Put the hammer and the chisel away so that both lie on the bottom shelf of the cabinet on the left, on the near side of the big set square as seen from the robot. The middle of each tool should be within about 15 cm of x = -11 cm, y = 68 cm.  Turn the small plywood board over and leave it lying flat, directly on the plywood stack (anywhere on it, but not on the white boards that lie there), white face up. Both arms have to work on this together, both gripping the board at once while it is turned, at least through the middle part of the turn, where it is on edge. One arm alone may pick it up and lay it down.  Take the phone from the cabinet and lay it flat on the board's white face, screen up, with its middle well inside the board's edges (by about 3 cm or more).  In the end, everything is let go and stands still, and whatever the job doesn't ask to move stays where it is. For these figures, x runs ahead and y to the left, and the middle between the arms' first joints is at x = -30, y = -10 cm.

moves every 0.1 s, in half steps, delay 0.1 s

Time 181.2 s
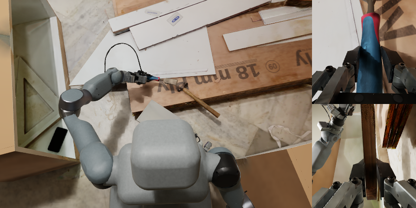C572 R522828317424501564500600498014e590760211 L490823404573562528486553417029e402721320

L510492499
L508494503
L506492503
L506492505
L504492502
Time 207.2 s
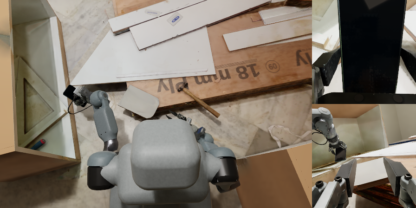C572 R514824343419480555551519584039e582775241 L366826374431565532546507588080e445780263

R513492512525492473500 L568492536507528505490
R516490518526492469500e504500500 L565490530508526503490e460498459
R518490522524494468500 L564486525508524503490e448494462
R519490524520498466500 L566488520504524502490
R519494526518500466500 L574492518504522498490
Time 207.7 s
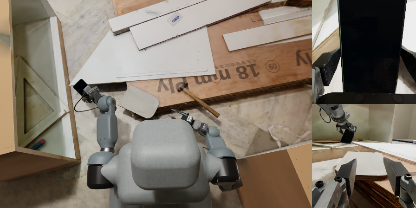C572 R517824346411493546546489588039e585774241 L382824381438560550565504576080e435780253

R519494526516500464500 L573492514503520494490
R521494531514500463500 L571492510503520494490e456490481
R522494533512504463517 L572492506501518492490e445488484
R522496535510506463517e499496478 L570492502499518494490
R524498537506510462512 L576494501497516492490
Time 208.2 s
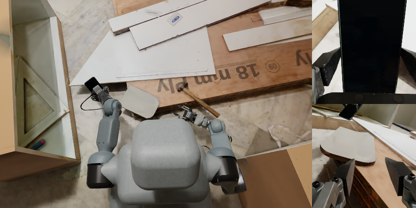C572 R522826353413517547539465585049e589772238 L400823384450562561577500564080e428778248

R527496543504512462500 L575496496495516491490e476492495
R529496544500514464500 L575496494493514489490e466490500
R531498546498516466500 L571494494493516491490
R537502548493520469500 L575492494491516489490
R539502549489522471500 L572496488489514489490
